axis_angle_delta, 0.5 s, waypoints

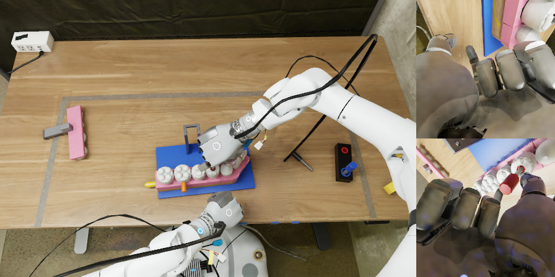R 437 -34 167, 25 11 -96, 14 -99 -8, 35, tips -65 -142 228, -61 -186 229, -31 -146 129, -10 -149 126, 9 -156 117. L 321 -63 45, 39 10 -92, 64 -74 19, 20, tips -49 149 217, -48 179 218, -20 149 122, 1 151 118, 20 157 110. Camera 107 0 1036, 42 -2 -91, -6 -100 0

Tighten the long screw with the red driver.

right position: 0.3 0.1 -0.1; rotation: -0.90 0.43 -0.03 0.4; gripper: 0.0; thumb: 0.5 -0.9 -0.3; index: 0.4 0.9 -0.2; ring: 0.0 0.0 0.0
left position: 0.0 0.0 0.0; rotation: 0.16 0.70 -0.70 0.1; gripper: 2.3; thumb: 0.0 0.1 0.0; index: 0.0 -0.1 0.0
